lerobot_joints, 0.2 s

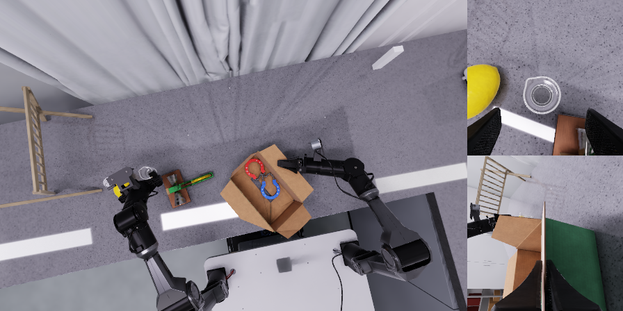R joints 8 110 -76 88 59 -43, 430 -40 115, 29 92 -26, 20 -33 -92, 3. L joints 17 110 -107 0 61 0, 470 442 110, 45 14 -88, 30 -95 0, 80. Camera 430 129 867, 8 -1 -100, -20 -98 0
{"right_j1.pos": 8.1, "right_j2.pos": 110.3, "right_j3.pos": -76.0, "right_j4.pos": 88.4, "right_j5.pos": 59.5, "right_j6.pos": -43.2, "right_grip.pos": 3, "left_j1.pos": 17.5, "left_j2.pos": 110.0, "left_j3.pos": -106.6, "left_j4.pos": -0.3, "left_j5.pos": 60.9, "left_j6.pos": -0.1, "left_grip.pos": 80}

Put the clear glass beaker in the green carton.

{"right_j1.pos": 8.5, "right_j2.pos": 111.1, "right_j3.pos": -75.6, "right_j4.pos": 88.5, "right_j5.pos": 61.4, "right_j6.pos": -43.4, "right_grip.pos": 0, "left_j1.pos": 17.5, "left_j2.pos": 110.1, "left_j3.pos": -106.6, "left_j4.pos": -0.3, "left_j5.pos": 61.0, "left_j6.pos": -0.1, "left_grip.pos": 80}
